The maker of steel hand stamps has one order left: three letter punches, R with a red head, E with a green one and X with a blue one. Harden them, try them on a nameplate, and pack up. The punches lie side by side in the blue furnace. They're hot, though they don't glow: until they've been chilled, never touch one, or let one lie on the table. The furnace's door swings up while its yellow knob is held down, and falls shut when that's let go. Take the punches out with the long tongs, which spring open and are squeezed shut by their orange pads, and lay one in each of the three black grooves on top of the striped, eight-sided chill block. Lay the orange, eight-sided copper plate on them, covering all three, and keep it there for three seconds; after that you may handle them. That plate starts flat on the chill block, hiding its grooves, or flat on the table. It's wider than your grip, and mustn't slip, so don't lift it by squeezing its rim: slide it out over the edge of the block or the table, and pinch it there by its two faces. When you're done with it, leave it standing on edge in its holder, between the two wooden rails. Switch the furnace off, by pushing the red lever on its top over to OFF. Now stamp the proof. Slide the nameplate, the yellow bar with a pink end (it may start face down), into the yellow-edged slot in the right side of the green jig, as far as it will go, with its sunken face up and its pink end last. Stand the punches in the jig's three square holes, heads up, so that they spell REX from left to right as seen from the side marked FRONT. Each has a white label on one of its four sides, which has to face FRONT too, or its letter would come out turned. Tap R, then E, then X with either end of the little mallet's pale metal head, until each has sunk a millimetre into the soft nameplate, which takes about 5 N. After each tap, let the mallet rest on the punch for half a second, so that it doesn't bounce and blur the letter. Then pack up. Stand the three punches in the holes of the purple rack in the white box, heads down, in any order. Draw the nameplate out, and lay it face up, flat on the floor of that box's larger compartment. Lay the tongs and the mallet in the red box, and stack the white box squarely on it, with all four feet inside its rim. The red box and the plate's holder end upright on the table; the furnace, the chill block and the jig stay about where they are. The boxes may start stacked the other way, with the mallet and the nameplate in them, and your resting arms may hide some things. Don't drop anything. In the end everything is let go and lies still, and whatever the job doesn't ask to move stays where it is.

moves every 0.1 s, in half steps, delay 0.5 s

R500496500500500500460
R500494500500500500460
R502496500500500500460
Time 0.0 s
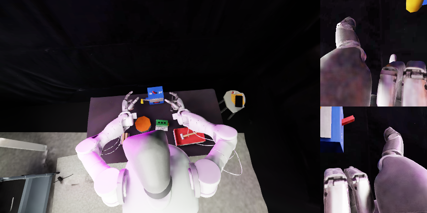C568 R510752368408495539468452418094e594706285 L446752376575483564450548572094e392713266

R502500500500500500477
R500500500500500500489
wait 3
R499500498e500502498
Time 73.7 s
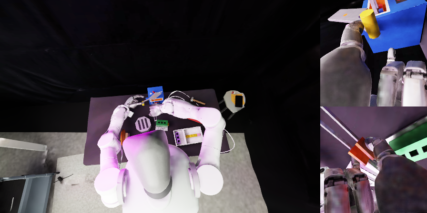C568 R489770351489593536599506514025e568682304 L457776378600503509491548587068e418725277

R497500512e481490504
R498500510e481488504
R497498512
R498500510
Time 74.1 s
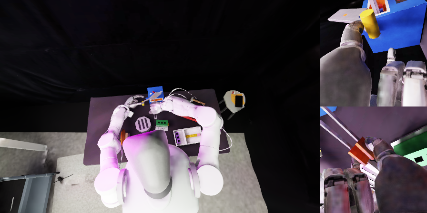C568 R489771355487593535599508514025e564680305 L457776378600503509491548587068e418725277

R498500508
R498500508
R498500508
R497500505e485494503
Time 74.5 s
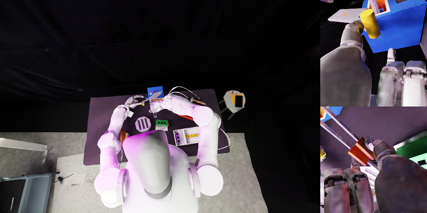C568 R488771358487593535599508514025e560680306 L457776378600503509491548587068e418725277

R497500505e483492502
R496500507
R499500506
R499500506
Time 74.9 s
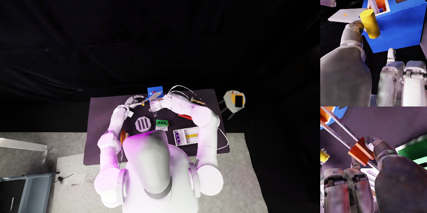C568 R488771360487593535599508514025e559681306 L457776378600503509491548587068e418725277

R499500506
R499500504
R498502501
R498506501e485496501
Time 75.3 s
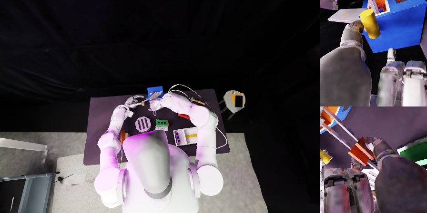C568 R488771361487593535599508514025e557680306 L457776378600503509491548587068e418725277

R499506504e485498501
R499504504
R500502500500500500487
R498500500500500500487
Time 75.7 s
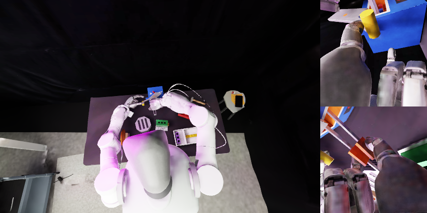C568 R488771363487593535599508514025e556681306 L457776378600503509491548587068e418725277

hold
hold
hold
R500500500500500500506
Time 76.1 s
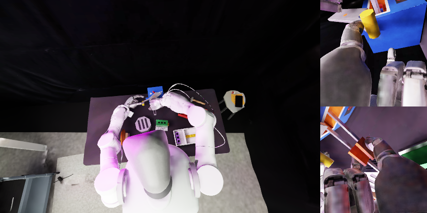C568 R487772363487593535599508514022e554681306 L457776378600503509491548587068e418725277

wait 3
R499500494e502496500
R501498480e508484500
R503496460e517470498
R508494442e526460496
R512492431e528456494
R515490428e529454492
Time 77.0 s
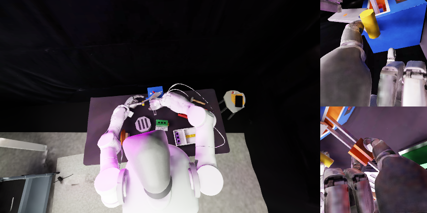C568 R487772363487593535599508514020e554680306 L457776378600503509491548587068e418725277

R514488431e525458491
R513488444e521466491
R508492465e514480493
R503496486e505492497
